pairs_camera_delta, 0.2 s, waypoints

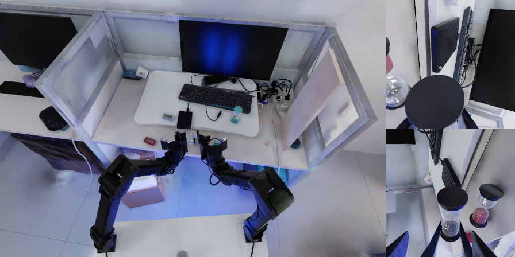R 36 61 985, -36 -54 76, 13 78 61, 64. L -43 42 1046, 25 -58 77, -8 -81 -58, 35. Camera 989, 0 -57 -82

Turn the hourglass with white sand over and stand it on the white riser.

R: position x=+0 y=+0 z=+0 rotation rx=+0.0 ry=-0.1 rz=-0.1 grip=-1 | L: position x=+1 y=-10 z=-7 rotation rx=+1.8 ry=+1.0 rz=-1.3 grip=-15
